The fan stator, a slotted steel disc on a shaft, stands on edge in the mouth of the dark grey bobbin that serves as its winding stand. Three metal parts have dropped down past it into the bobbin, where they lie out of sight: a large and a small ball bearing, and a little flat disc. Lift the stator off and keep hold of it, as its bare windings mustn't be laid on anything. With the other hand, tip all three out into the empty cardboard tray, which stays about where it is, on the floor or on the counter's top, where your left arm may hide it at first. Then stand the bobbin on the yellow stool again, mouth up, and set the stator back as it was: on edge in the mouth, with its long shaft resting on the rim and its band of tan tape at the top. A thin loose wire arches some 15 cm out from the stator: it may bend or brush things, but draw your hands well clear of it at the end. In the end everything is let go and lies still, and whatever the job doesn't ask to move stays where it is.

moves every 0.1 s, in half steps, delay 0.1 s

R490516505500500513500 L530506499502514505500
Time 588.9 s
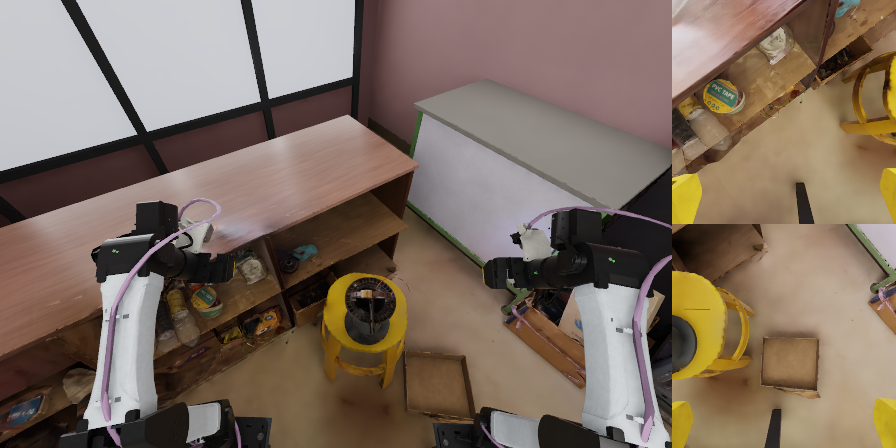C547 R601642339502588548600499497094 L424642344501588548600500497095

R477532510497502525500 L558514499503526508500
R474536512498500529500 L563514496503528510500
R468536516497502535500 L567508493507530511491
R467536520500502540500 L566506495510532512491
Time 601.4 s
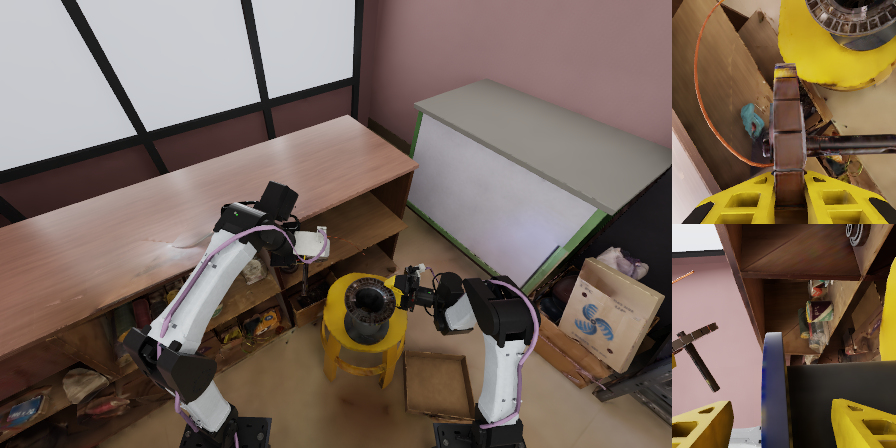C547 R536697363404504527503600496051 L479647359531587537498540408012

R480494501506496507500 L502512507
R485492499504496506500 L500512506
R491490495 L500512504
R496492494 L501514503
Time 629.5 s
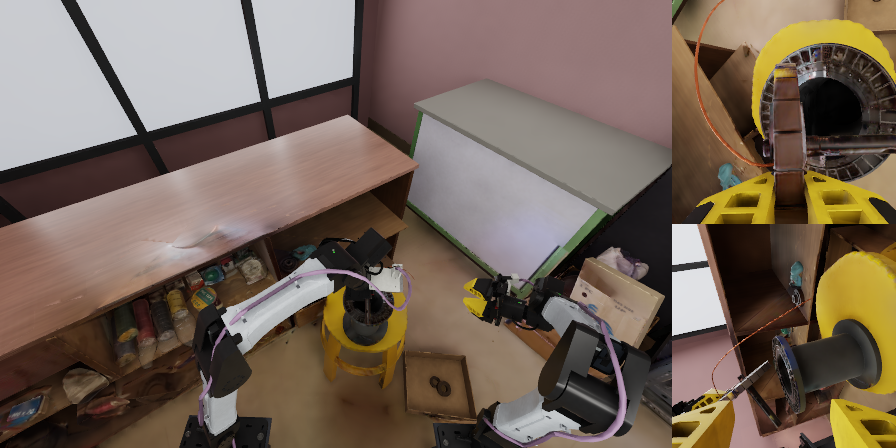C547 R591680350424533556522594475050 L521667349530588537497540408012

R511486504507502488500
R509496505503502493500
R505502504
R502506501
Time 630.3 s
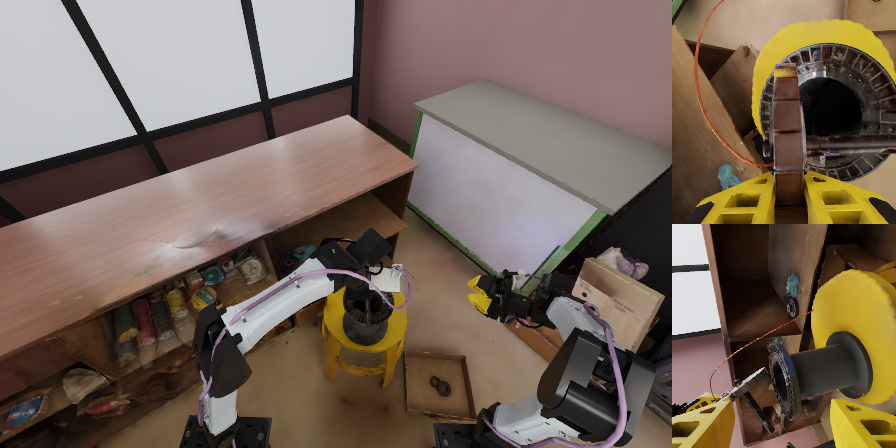C547 R592678351426536558528593478050 L521667349530588537497540408012

R498504499
R499504497
R497504497
R497504497
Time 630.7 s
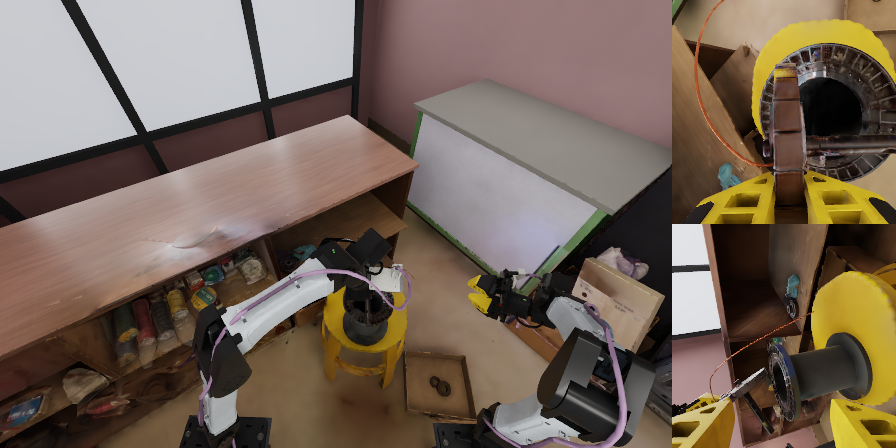C547 R592678351427536558528593478050 L521667349530588537497540408012

R497504497
hold
hold
hold
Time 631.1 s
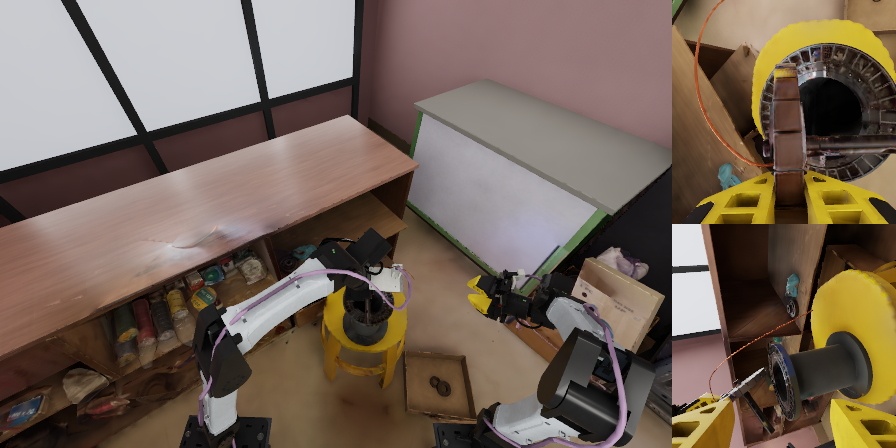C547 R592678351426536558528593477050 L521667349530588537497540408012

L505514493
L510526491
L510528491
L510528491
L510520497
L510518502504496495490
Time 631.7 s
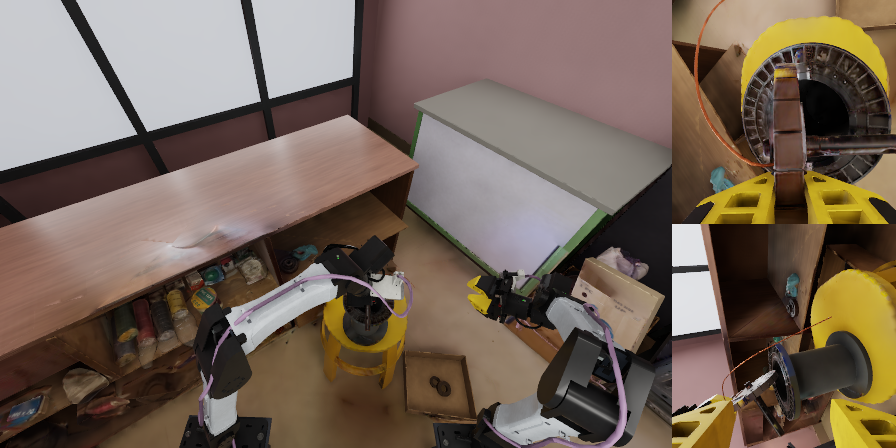C547 R592678351426536558528593477050 L522672346529589535494538408012

L507510503504494495490
L505508504504494495490
L503506503504496495490
L500510504503496497490
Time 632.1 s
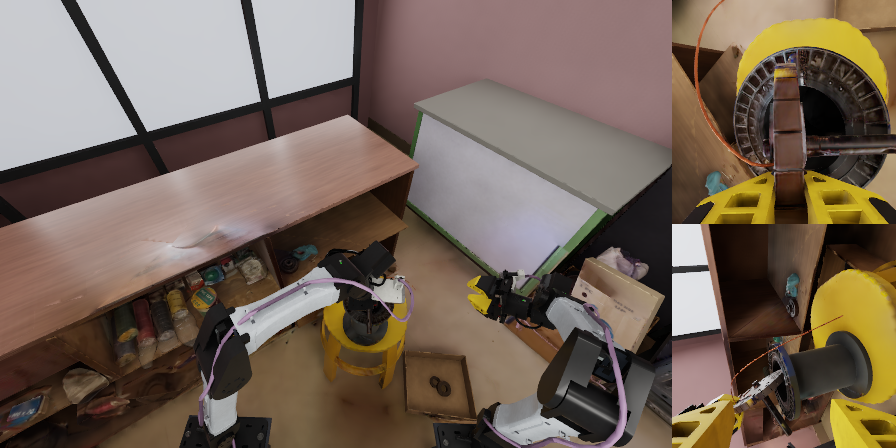C547 R592678351426536558528593477050 L523675346530589535495538408012

L499512502
L500514500
L500514500
L500514500
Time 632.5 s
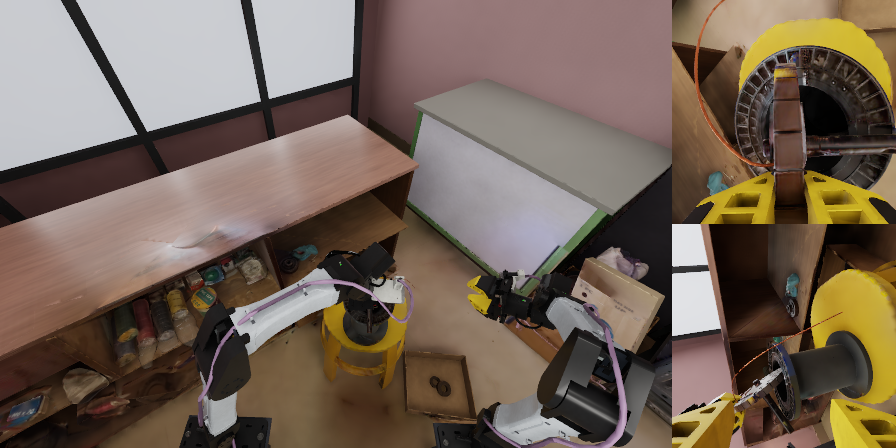C547 R592678351426536558528593477050 L523676346530588536495540408012

L500514500
L500514500
L502512501
L502512501
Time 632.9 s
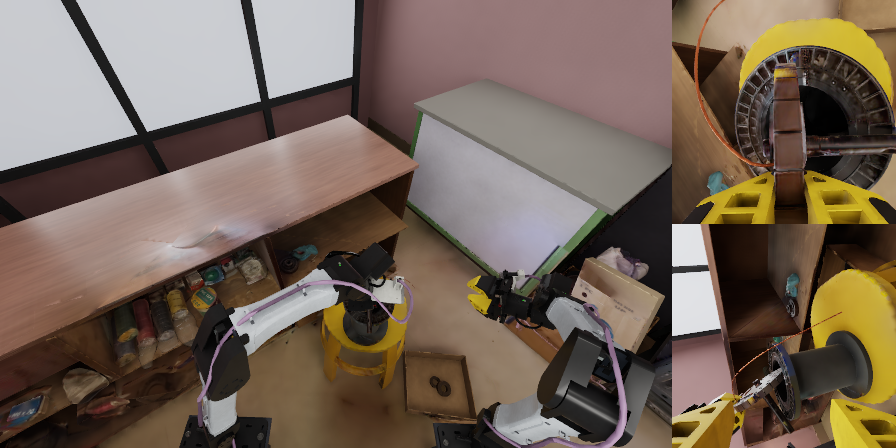C547 R592678351426536558528593477050 L523676346530588537495540408012

L502512501
L501512503
L500512500
L500510500
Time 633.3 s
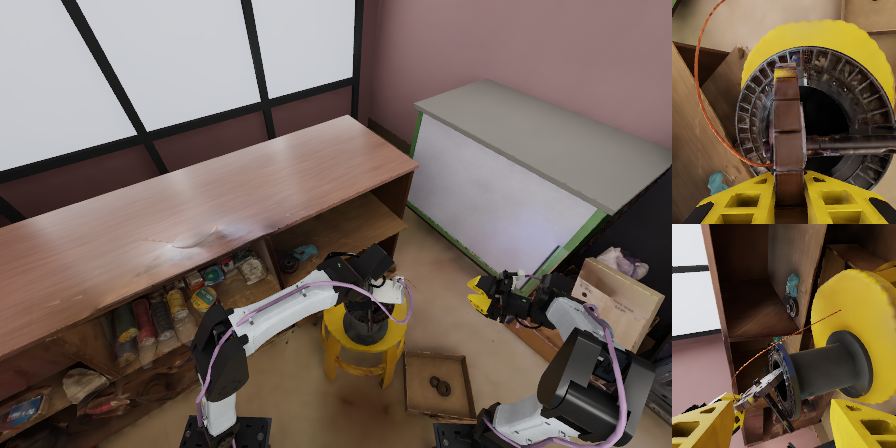C547 R592678351426536558527593477050 L523676347531587538496541409012

L500510500
L500510500
L500510500
L500510500
L500510500
L500510500
L500510500
L500510500
L500510500
L500510500499500502532
L500510500499500502532
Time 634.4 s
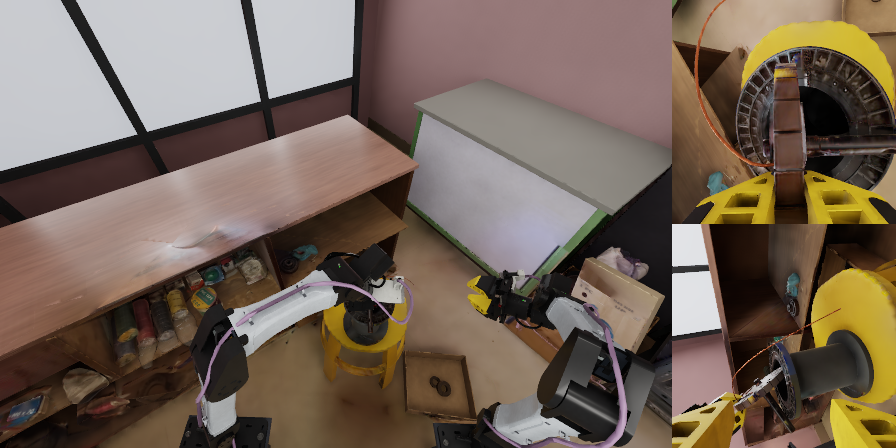C547 R592678351426535557527593477050 L524675347532587539498541409018

L495510496497500503525
L475526480488502515500
L470530478487502517500
L472530479487502517500
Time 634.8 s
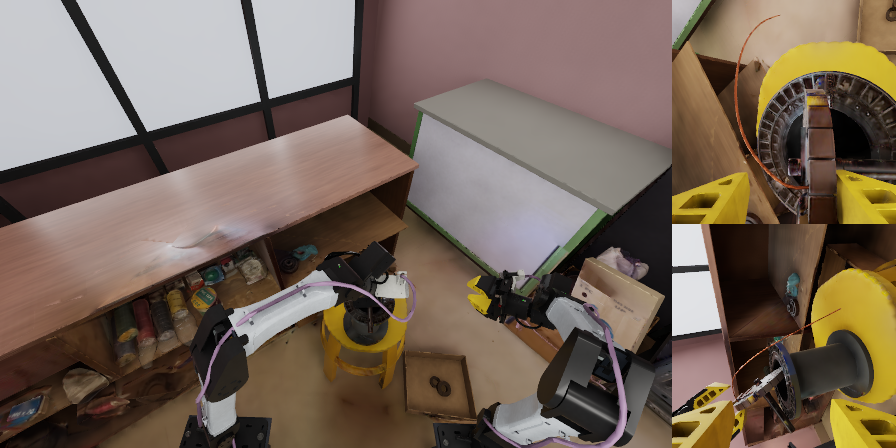C547 R592678351426535557527593477050 L527673349537583542501545411043

L472528479487502517500
L474524479490502515500
L476512478491502514500
L478498479494502511500
